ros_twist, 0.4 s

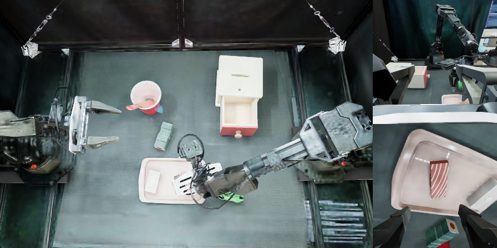R -81 -22 64, 28 29 -91, -37 91 18, 64. L 22 169 279, -1 -100 6, -100 1 0, 64. Camera -234 -24 1031, 32 1 -95, -1 -100 -1

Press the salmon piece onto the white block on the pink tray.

right_twist: {linear: {x: -0.008, y: 0.009, z: -0.023}, angular: {x: -0.25, y: 0.25, z: -0.04}}
right_gripper: {position: 0.052}
left_twist: {linear: {x: 0.000, y: 0.000, z: 0.000}, angular: {x: 0.00, y: 0.00, z: 0.00}}
left_gripper: {position: 0.064}
